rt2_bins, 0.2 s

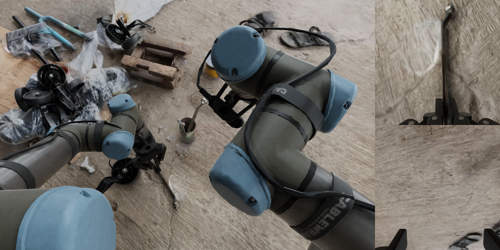R 442 -183 370, 30 -36 -88, 77 64 0, 88. L 368 116 19, -39 -26 -88, -54 84 0, 10. Camera 108 7 895, 45 -1 -89, -2 -100 0

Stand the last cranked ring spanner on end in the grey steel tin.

0 128 128 128 128 128 128 0 128 128 128 128 128 128 255
